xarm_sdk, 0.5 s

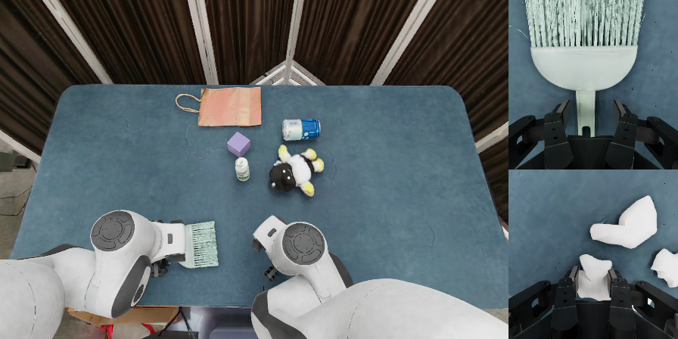R 300 -94 31, 1 1 -100, 73 -68 0, 31. L 310 222 30, 1 2 -100, -99 -16 -1, 50. Camera 225 -20 849, 38 2 -93, 4 -100 0
right.set_servo_cartesian([300.1, -93.8, 31.5, 180.0, -0.7, 47.3])
right.set_gripper_position(314)
left.set_servo_cartesian([309.9, 222.4, 30.3, -179.2, 0.7, -80.5])
left.set_gripper_position(496)

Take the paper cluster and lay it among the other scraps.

right.set_servo_cartesian([305.6, -93.0, 26.2, 180.1, -0.1, 47.3])
right.set_gripper_position(4)
left.set_servo_cartesian([315.3, 224.6, 25.3, -179.7, 0.7, -80.3])
